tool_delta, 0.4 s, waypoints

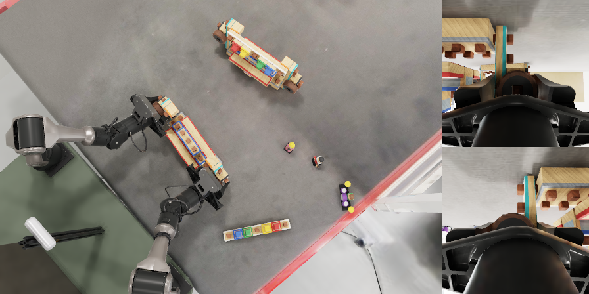R -3 1412 104, 60 64 48, -63 0 78, 58. L -183 1412 335, 68 49 55, -63 0 78, 59. Camera 1498, 0 99 14, 100 0 0

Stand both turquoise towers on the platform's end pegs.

R499517497496500499486 L498482496501500500486
